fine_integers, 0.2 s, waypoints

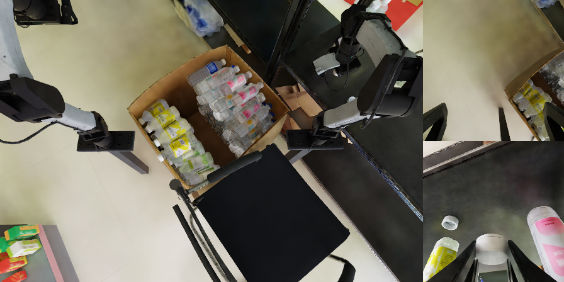R 229 -479 114, 8 -29 -95, 97 25 0, 31. L 272 450 309, 48 3 -88, 2 -100 -2, 98. Camera -291 2 829, 33 -1 -94, -1 -100 0
22924,-47853,11370,17710,22773,-2705,3088,27243,45050,30859,-30178,-270,-7777,9819

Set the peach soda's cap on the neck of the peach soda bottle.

25650,-49731,15833,18075,22394,-2851,2674,27250,45050,30870,-30176,-270,-7786,9820
